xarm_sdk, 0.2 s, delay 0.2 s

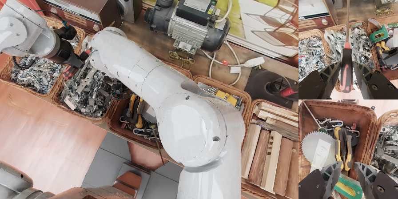R 371 120 98, -7 -16 -99, -21 97 -14, 34. L 371 312 187, 25 -5 -97, -20 -98 0, 29. Camera 185 -38 779, 26 12 -96, 41 -91 0
right.set_servo_cartesian([371.5, 119.8, 97.7, -171.8, -5.5, -168.7])
right.set_gripper_position(367)
left.set_servo_cartesian([371.3, 311.6, 187.3, -179.9, -14.8, -11.3])
left.set_gripper_position(308)

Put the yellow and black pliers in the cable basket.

right.set_servo_cartesian([372.8, 119.2, 70.2, -171.8, -5.4, -173.3])
right.set_gripper_position(354)
left.set_servo_cartesian([371.1, 311.7, 187.1, -180.0, -14.8, -11.3])
left.set_gripper_position(0)
